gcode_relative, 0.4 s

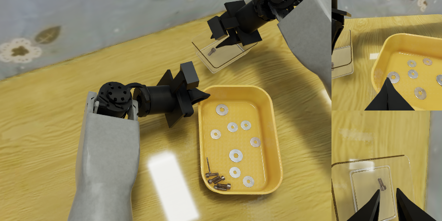R 590 -228 57, 32 41 -85, 94 -8 32, 24. L 471 -108 75, -21 -89 -40, -97 24 -1, 0. Camera 263 109 662, 35 -20 -92, -50 -87 0

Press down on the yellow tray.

T1 G91 G1 X-34.6 Y5.3 Z47.5 A5.8 B-8.2 C4.6 S24.2
